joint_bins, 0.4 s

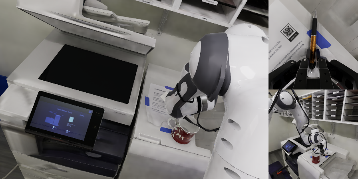R joints 12 28 -21 -128 -25 169 68, 592 -105 -1, 22 -26 -94, -77 -64 0, 15. Camera -75 240 727, 71 -9 -70, 9 -97 21

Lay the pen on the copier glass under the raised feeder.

130 107 129 123 127 113 122 1
